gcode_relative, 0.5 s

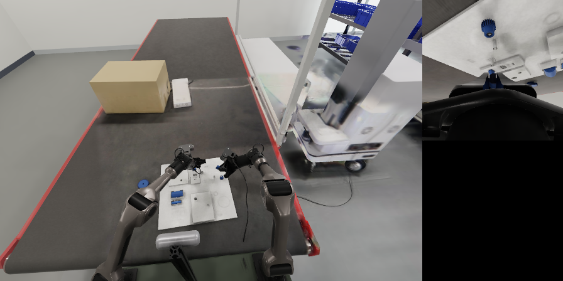R 460 -151 99, 22 64 -74, -90 42 10, 10. L 513 3 81, 53 -12 -84, 2 99 -13, 50. Camera -122 -68 925, 69 -4 -72, -8 -100 -2

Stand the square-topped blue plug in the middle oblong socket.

T1 G91 G1 X6.7 Y49.7 Z19.7 A9.4 B-2.9 C3.2 S0.0
T2 G91 G1 X-11.3 Y4.0 Z37.8 A-13.2 B6.4 C-6.2 S50.8
